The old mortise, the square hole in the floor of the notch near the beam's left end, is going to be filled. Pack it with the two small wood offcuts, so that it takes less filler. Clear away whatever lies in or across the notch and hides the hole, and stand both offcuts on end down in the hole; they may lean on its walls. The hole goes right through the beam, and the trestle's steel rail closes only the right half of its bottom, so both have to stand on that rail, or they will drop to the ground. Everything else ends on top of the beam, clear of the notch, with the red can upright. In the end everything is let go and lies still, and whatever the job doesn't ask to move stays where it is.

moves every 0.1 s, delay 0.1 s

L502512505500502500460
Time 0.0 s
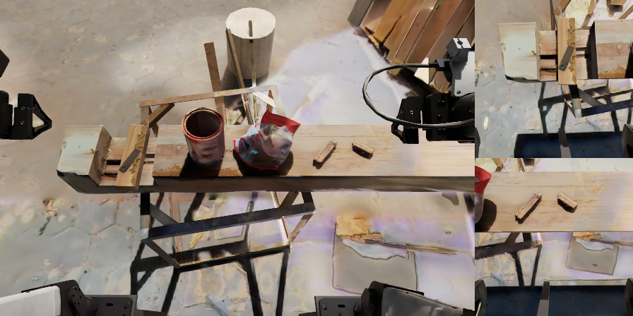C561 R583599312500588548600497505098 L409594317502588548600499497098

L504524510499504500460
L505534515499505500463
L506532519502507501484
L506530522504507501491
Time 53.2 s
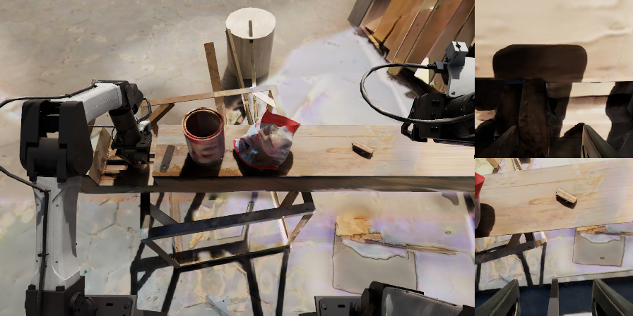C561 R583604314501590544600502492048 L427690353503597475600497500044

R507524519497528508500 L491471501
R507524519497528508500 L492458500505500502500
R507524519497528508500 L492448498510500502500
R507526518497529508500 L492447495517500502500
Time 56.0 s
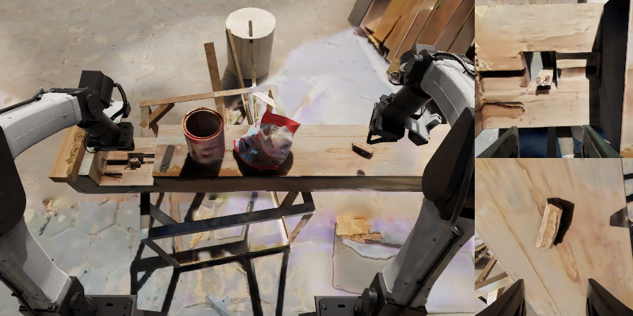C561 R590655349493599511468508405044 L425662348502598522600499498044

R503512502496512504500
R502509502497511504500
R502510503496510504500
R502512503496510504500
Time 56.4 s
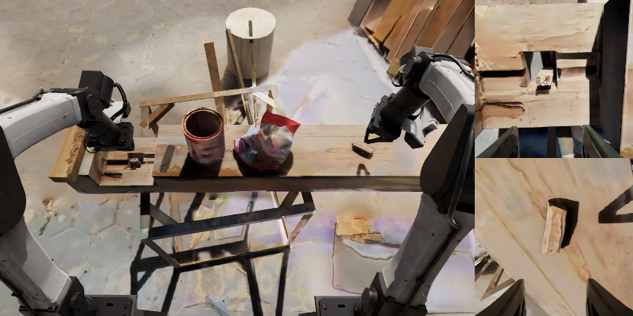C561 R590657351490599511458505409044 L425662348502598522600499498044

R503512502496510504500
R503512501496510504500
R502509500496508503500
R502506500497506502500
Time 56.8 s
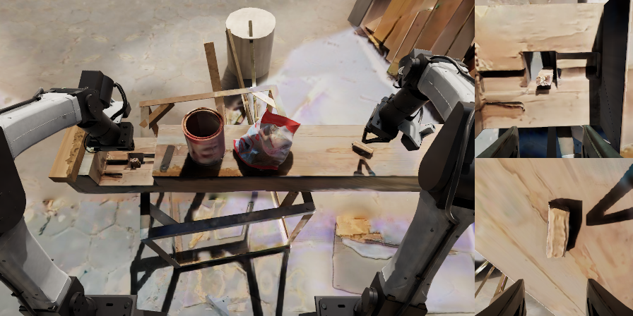C561 R591660353488599510451503413044 L425662348502598522600499498044

R501504498497504501500
R501504497497503501500
R501504497497502501500
R501504497497501501500
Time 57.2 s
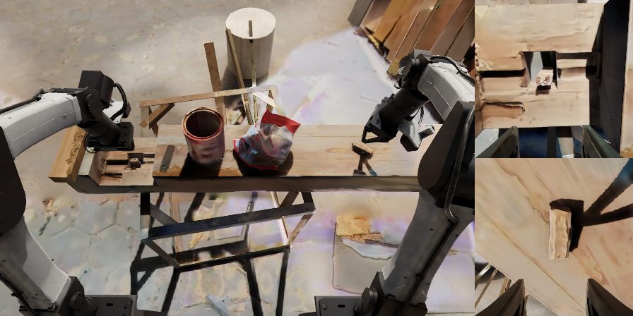C561 R591661353488599510448502414044 L425662348502598522600499498044

R501503497497501500500
R501503496
R500502495
R499501496
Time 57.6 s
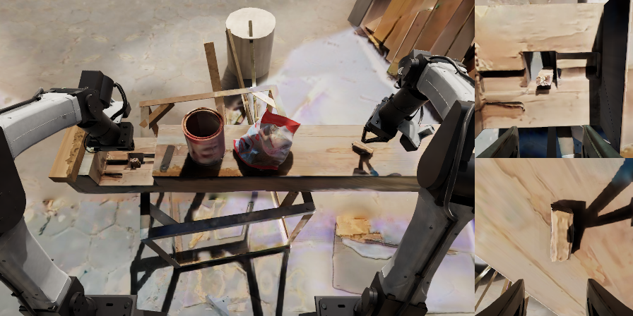C561 R591661353488599509447501415044 L424662348502598522600499498044

R500500497
hold
hold
hold
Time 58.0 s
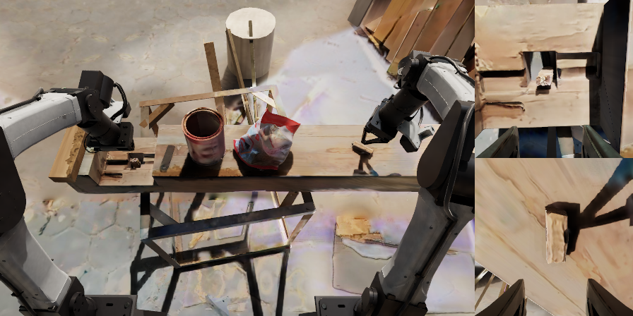C561 R591661353487599508447500415044 L424662348502598522600499498044

hold
R502508503502501500500
R503516506504501499500
R503523505503501499500
R502526504
R502522504
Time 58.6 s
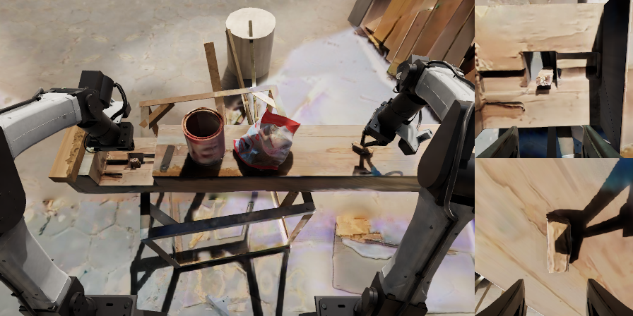C561 R592665353487599508447500415044 L424662348502598522600499498044

R501519502
R500515500501501500500
R500514500
R500513499
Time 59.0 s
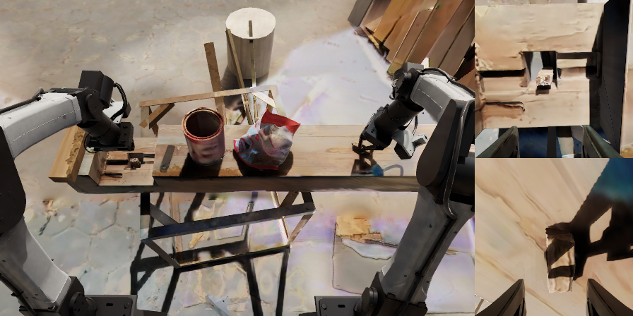C561 R592670353488599509446501416044 L424662348502598522600499498044

R499514498499500500500
R499514497
R499511498
R500508499
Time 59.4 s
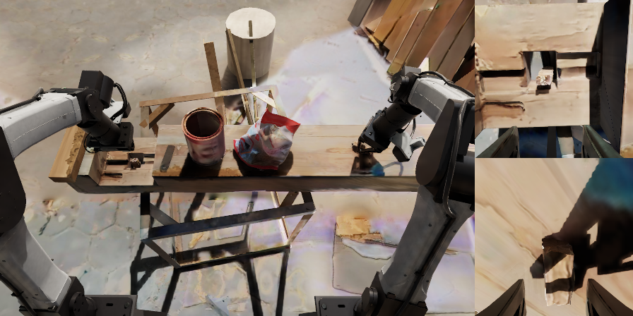C561 R592672352487599508446500416044 L424662348502598522600499498044

R500506499
R500506499
R500506499
R500506499
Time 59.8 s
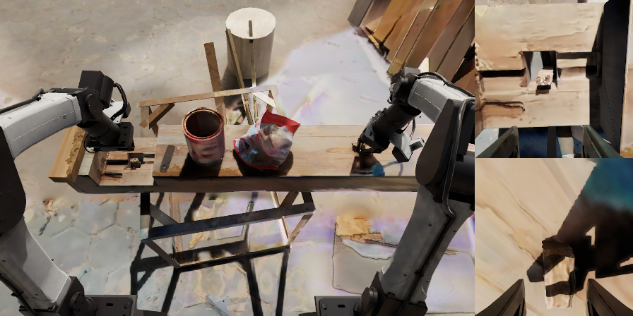C561 R592673352487599508446500416044 L424662348502598522600499498044

R500504499
R500503500
hold
hold
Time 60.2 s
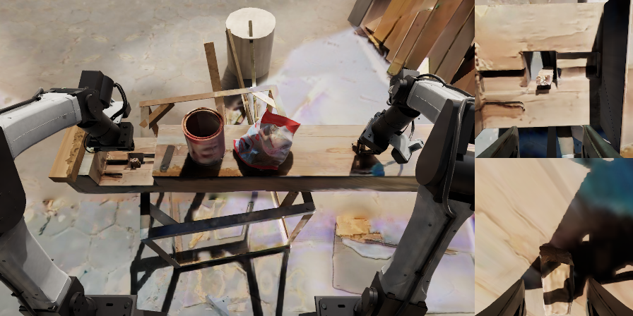C561 R592674352487599508446500416044 L424662348502598522600499498044

hold
hold
hold
R500500499499500500460
R500500499499500500460
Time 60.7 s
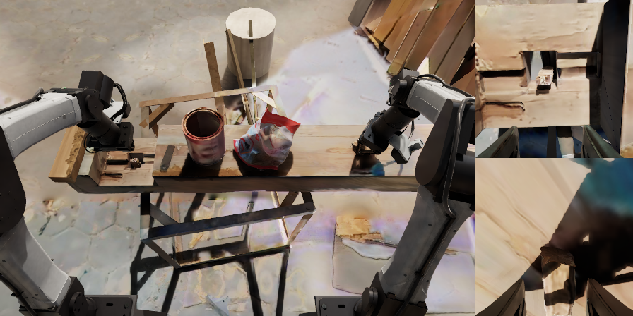C561 R592674352487599508446500416034 L424662348502598522600499498044

R500500499500500500477
R500499499500500500483
R500499499500500500483
R500499499500500500483
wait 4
R498485499500498500490
R497471499500496500490
R492471498500488500490
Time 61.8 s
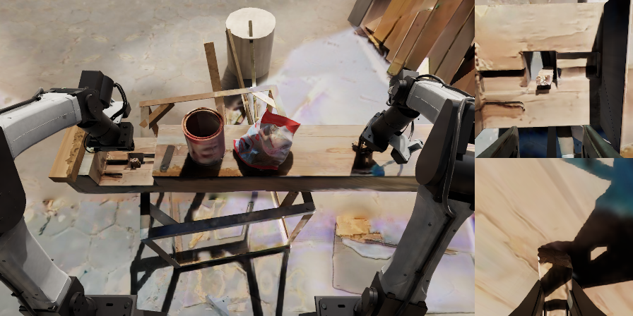C561 R592674351487599507446499416017 L424662348502598522600499498044

R488473500501480500490
R485479500503474500490
R483482500503471500490
R480484501504469500490
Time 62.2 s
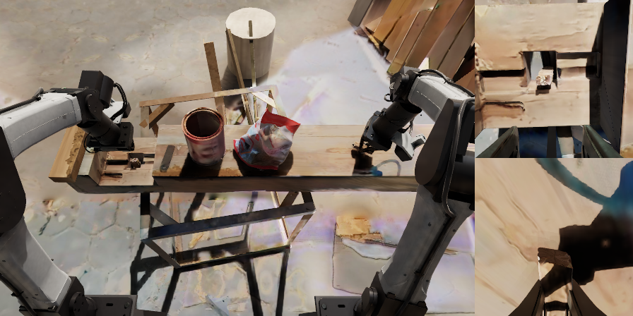C561 R590671349486599503459497409017 L424662348502598522600499498044

R480485503504468501490
R480486504504468501490
R481487504504468501490
R480490502503468501490
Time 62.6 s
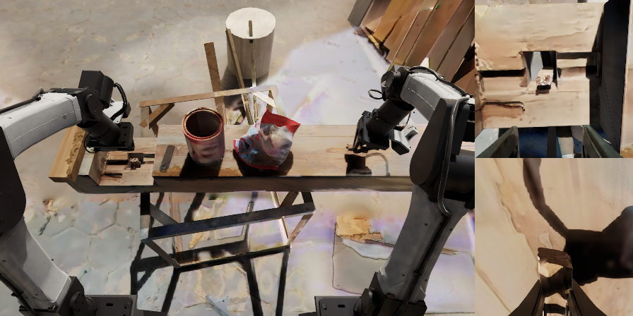C561 R585670348485599499486497401017 L424662348502598522600499498044

R480492500503467501490
R480493501502467501490
R481495501502468501490
R481496501502468501490
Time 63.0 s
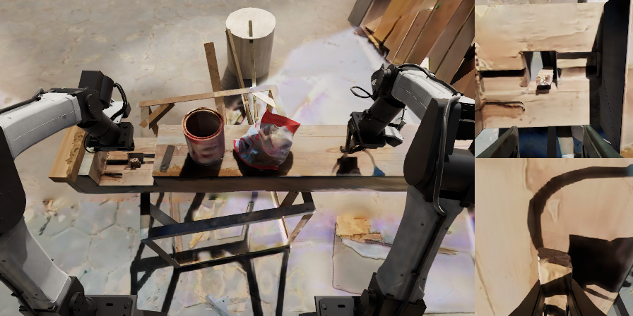C561 R580669347485599496515499401017 L424662348502598522600499498044

R482498499501468501490
R482499499501468501490
R482499500501468500490
R482498500501468500490
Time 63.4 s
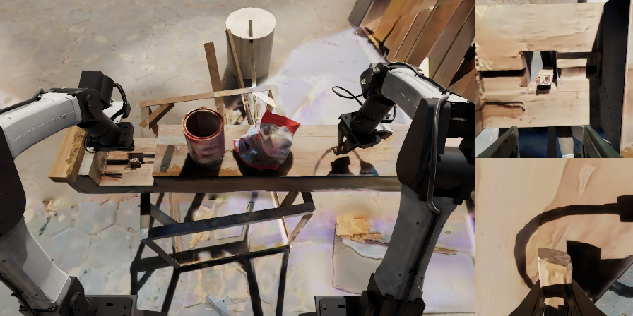C561 R575669345485599492543499410017 L424662348502598522600499498044

R482498501501468500490
R483498500501468501490
R484498500501468501490
R488498500501476500490
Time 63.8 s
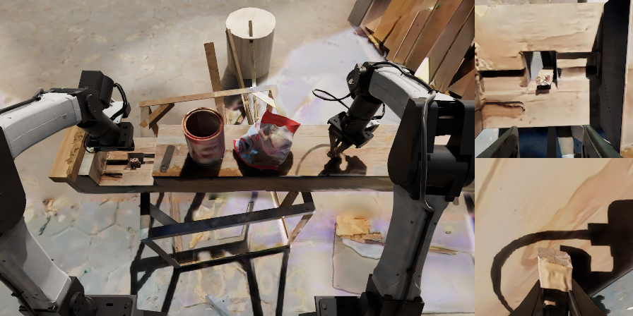C561 R570669344487599489567500426017 L424662348502598522600499498044

R491501502501482500490
R493504503501487500490
R494507503501490501490
R494508503501491501490
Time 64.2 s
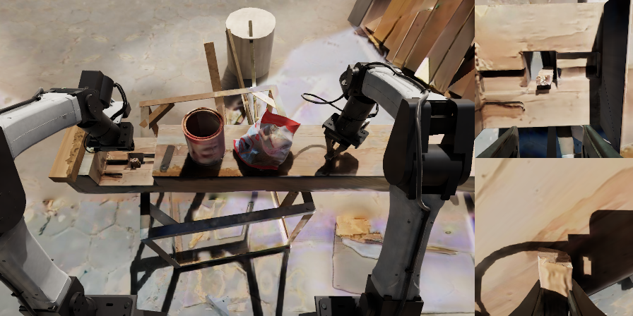C561 R568670343489599487578500437017 L424662348502598522600499498044

R493509503501491501490
R492511503501491500490
R492510503501492500490
R494507503501494500490
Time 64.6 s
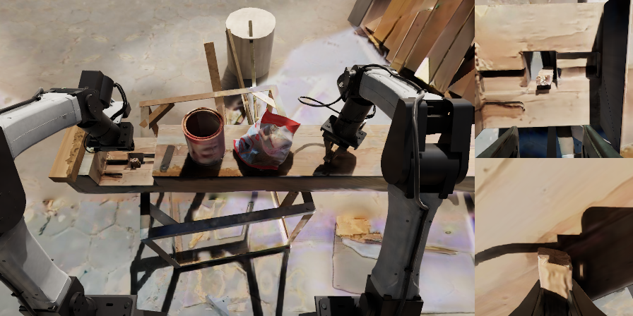C561 R568672343490598486582500442017 L424662348502598522600499498044

R495504504501495501490
R496503504501496501490
R496503504501497501490
R496502504501497501490
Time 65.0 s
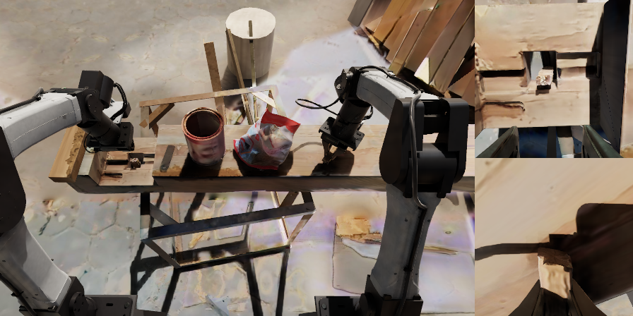C561 R567673343490598485583500444017 L424662348502598522600499498044

R496501505
R497500504
R497498505
R498498504
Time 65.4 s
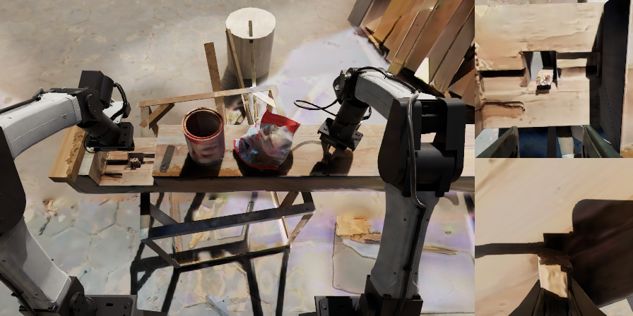C561 R567674343490598485584500446017 L424662348502598522600499498044

R499498503
hold
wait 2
R500499500501501500525 L511498493503503500500
R500499500500501500525 L521496485506505499500
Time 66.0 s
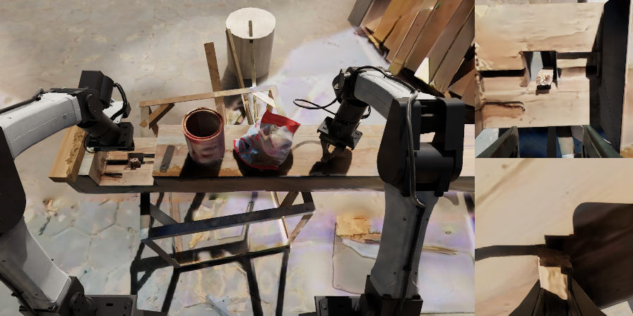C561 R567674344490599486585500447019 L424662348502598522600499498044

R500499500500501500521 L531493479510507499500
L539489482513509498500
R500485499 L540489486515508497500
R501470499 L539491489515507497500
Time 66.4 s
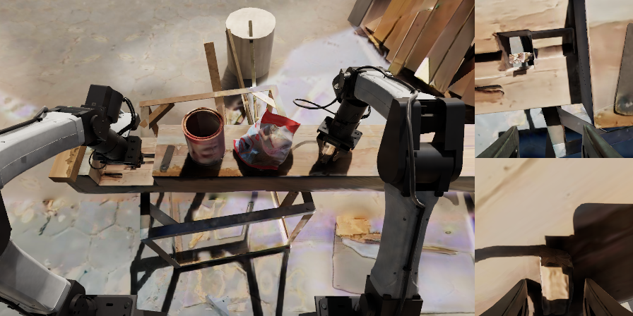C561 R567674344490599486585501447041 L433661338505596527599498489044

R508459496502500499500 L539492490515506497500
R515452492503500498500 L540492492515505497500
R514461489 L528493499512502498500
R521462488503499497500 L528493500512502497500
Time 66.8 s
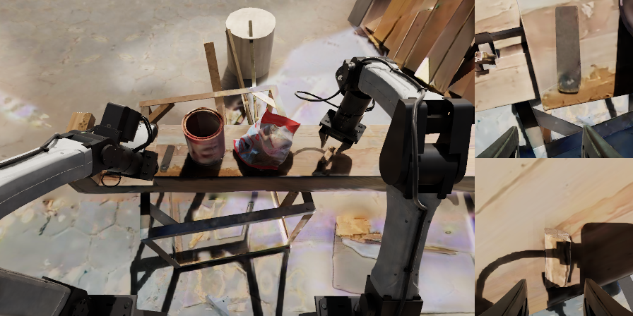C561 R567666345490599488585502447041 L446659330510592537598498478044

R529466488505498495500 L531493499512502497500
R535465486506498494500 L538494494512503497500
R538463484507497493500 L544492494513504496500
R538463483507497493500 L544492497513503496500
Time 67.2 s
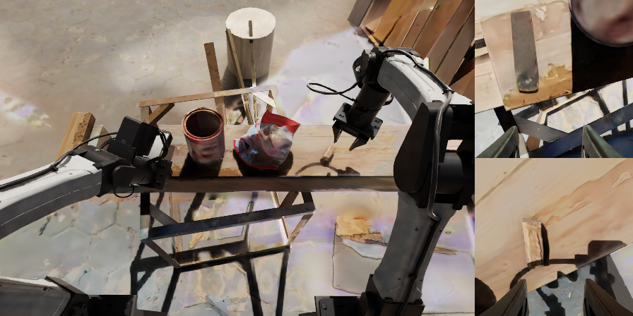C561 R574657343492599493585503447041 L456658326515589544596498472044

R536466483506496493500 L543493499513502495500
R536468482505496493500 L544493501513501495500
R536469482505496493500 L544494501512501495500
R536469482505496493500 L545496503511501495500
